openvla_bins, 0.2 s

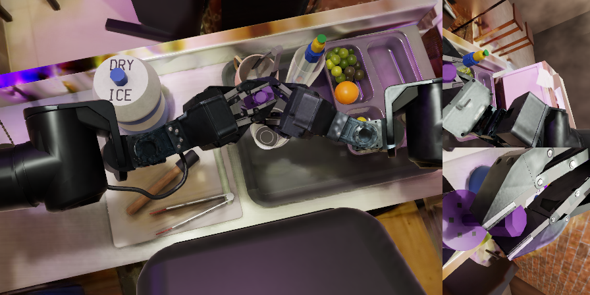R 61 -91 658, -80 -37 48, 35 -93 -12, 42. L 63 -79 566, 81 -41 42, 42 91 9, 22. Camera 821, 0 -22 -98

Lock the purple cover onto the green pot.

128 128 128 128 128 128 56 128 128 130 128 128 128 13
